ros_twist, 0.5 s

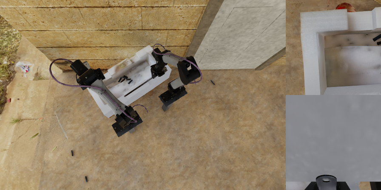R 182 -148 512, -2 38 -92, -100 -6 -1, 11. L 276 251 759, 47 -1 -88, -2 -100 1, 90. Camera -211 201 1585, 27 -17 -95, -54 -84 0

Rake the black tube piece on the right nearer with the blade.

right_twist: {linear: {x: 0.000, y: -0.075, z: 0.114}, angular: {x: -0.02, y: -0.01, z: 0.00}}
right_gripper: {position: 0.000}
left_twist: {linear: {x: 0.000, y: 0.000, z: 0.000}, angular: {x: 0.00, y: 0.00, z: 0.00}}
left_gripper: {position: 0.090}
